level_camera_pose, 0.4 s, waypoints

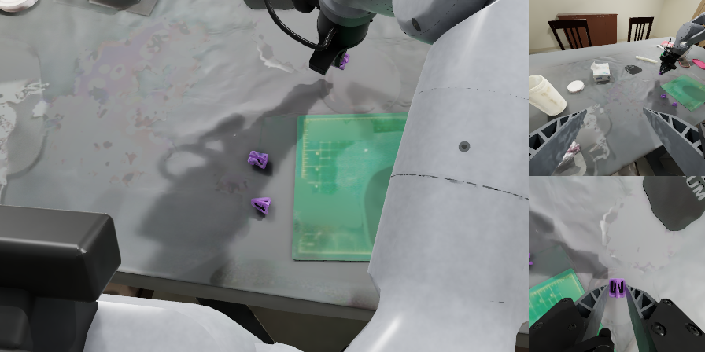R -30 802 494, -13 99 11, 51 -2 86, 21. L -540 561 308, 41 59 69, 87 -1 -50, 83. Camera 858, -16 92 36, 99 17 0
R492701373487599511551498586021 L365640327541559569587499450083

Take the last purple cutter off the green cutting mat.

R471704373484599505533500595000
